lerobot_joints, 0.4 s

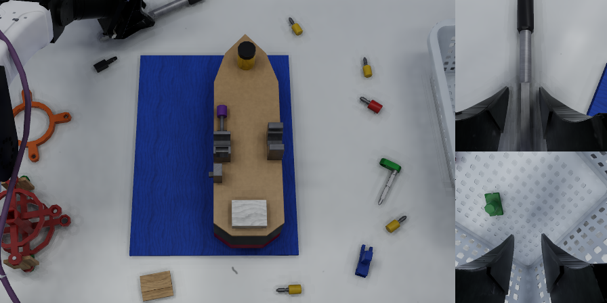R joints -19 81 48 -30 13 24, 273 -421 59, 35 -35 -87, -71 -70 0, 33. L joints -4 145 112 -12 47 37, 592 149 23, 43 -77 -47, -88 -47 -2, 35. Camera 4 4 860, 37 0 -93, 2 -100 1
{"right_j1.pos": -18.5, "right_j2.pos": 80.7, "right_j3.pos": 47.7, "right_j4.pos": -30.1, "right_j5.pos": 12.7, "right_j6.pos": 23.5, "right_grip.pos": 40, "left_j1.pos": -4.3, "left_j2.pos": 145.0, "left_j3.pos": 112.4, "left_j4.pos": -11.6, "left_j5.pos": 47.2, "left_j6.pos": 37.4, "left_grip.pos": 41}

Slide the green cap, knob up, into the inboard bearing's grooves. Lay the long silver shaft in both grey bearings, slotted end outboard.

{"right_j1.pos": -13.4, "right_j2.pos": 87.5, "right_j3.pos": 53.3, "right_j4.pos": -28.4, "right_j5.pos": 12.2, "right_j6.pos": 24.2, "right_grip.pos": 39, "left_j1.pos": -6.1, "left_j2.pos": 148.4, "left_j3.pos": 116.7, "left_j4.pos": -10.2, "left_j5.pos": 47.0, "left_j6.pos": 34.9, "left_grip.pos": 41}
